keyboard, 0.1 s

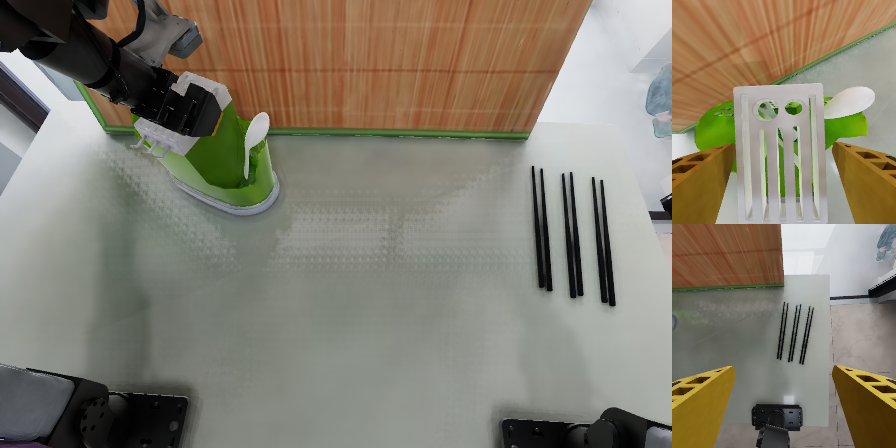R 359 231 195, 0 89 45, 100 3 -6, 93. L -228 355 356, 21 90 38, 88 0 -47, 93. Camera 543, -2 90 43, 100 3 0

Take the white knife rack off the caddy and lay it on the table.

L> x17
